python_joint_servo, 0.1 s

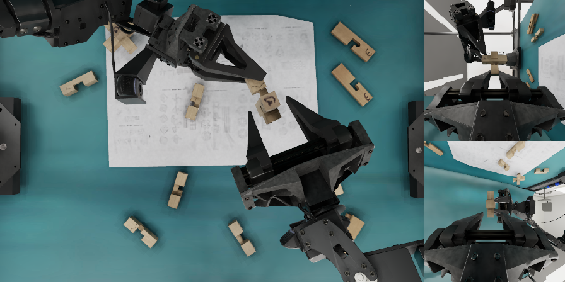R joints 20 2 16 -60 80 -76, 41 -69 264, 79 30 -53, -37 93 -1, 45. L joints 30 19 20 -110 67 -137, 97 -46 233, -49 -87 0, -1 0 -100, 18. Camera -4 6 698, 2 0 -100, 1 -100 0
right.servo_j([0.341, 0.030, 0.271, -1.041, 1.402, -1.331])
right.gripper.move(0.045)
left.servo_j([0.531, 0.339, 0.350, -1.922, 1.178, -2.392])
left.gripper.move(0.018)

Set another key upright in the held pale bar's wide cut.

right.servo_j([0.355, 0.031, 0.259, -1.038, 1.425, -1.332])
right.gripper.move(0.046)
left.servo_j([0.529, 0.340, 0.352, -1.918, 1.179, -2.390])
left.gripper.move(0.000)
